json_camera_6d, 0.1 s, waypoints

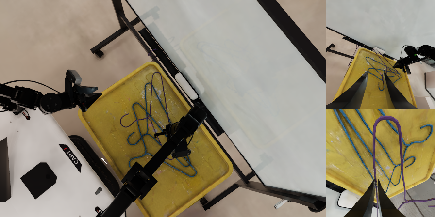R 32 94 1289, -25 12 96, -95 15 -27, 6. L -237 -59 1139, 84 -29 47, 55 54 -64, 34. Camera 1304, 0 -21 -98
{"right": {"position": [0.032, 0.094, 1.289], "rotation": [0.173, 0.982, -0.080, -0.953, 0.146, -0.266], "gripper": 0.006}, "left": {"position": [-0.237, -0.059, 1.139], "rotation": [0.069, -0.792, -0.606, 0.546, 0.538, -0.642], "gripper": 0.034}}

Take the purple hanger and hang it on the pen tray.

{"right": {"position": [-0.038, 0.045, 1.280], "rotation": [-0.184, 0.983, 0.014, -0.850, -0.152, -0.505], "gripper": 0.000}, "left": {"position": [-0.239, -0.062, 1.140], "rotation": [0.057, -0.795, -0.604, 0.563, 0.525, -0.638], "gripper": 0.034}}
